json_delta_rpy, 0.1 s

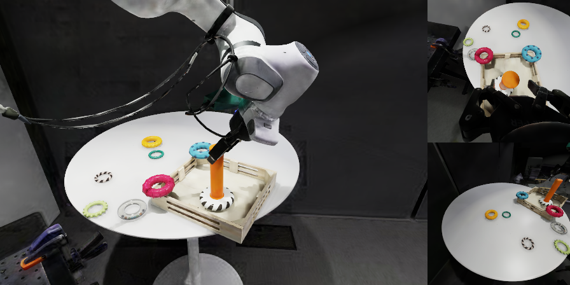R 605 -63 169, -11 57 -82, 98 20 0, 88. Camera 184 -484 528, 61 64 -48, 72 -69 -1

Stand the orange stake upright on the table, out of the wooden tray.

{"arm": {"position": {"x": -0.3, "y": 0.1, "z": -0.2}}}
